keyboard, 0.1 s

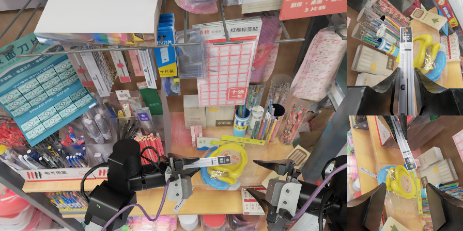R 125 584 264, -86 20 47, 27 -61 75, 63. L -7 619 322, 95 20 24, 5 65 -76, 21. Camera 1065, -8 78 61, 99 10 0

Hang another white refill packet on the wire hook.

R> d5 f1 w1 k2 e3 L> a4 r17 w4 i1 q4 l3 x12
